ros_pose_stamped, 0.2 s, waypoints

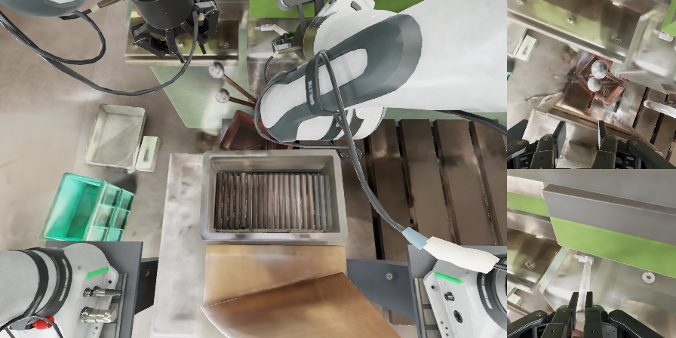R 525 -44 220, 69 25 -68, 34 -94 0, 13. L 410 150 311, 16 -4 -99, 35 -93 10, 40. Camera 62 23 723, 29 2 -96, 1 -100 -2
right_pose: {position: {x: 0.5247, y: -0.0438, z: 0.2199}, orientation: {x: -0.903, y: -0.159, z: -0.394, w: 0.071}}
right_gripper: {position: 0.0127}
left_pose: {position: {x: 0.4100, y: 0.1504, z: 0.3114}, orientation: {x: 0.980, y: 0.180, z: 0.077, w: 0.037}}
left_gripper: {position: 0.0403}

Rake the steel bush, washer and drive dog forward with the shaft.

right_pose: {position: {x: 0.5601, y: -0.0279, z: 0.2069}, orientation: {x: -0.904, y: -0.164, z: -0.388, w: 0.068}}
right_gripper: {position: 0.0003}
left_gripper: {position: 0.0402}
